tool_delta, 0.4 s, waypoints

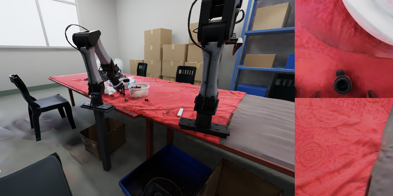R 399 9 727, 22 88 43, 91 -3 -41, 98. L -201 303 974, 39 89 24, 57 -2 -82, 36. Camera 331, 0 34 94, 100 1 0

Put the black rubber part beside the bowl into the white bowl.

R500500500500500500501 L504498512501502502491
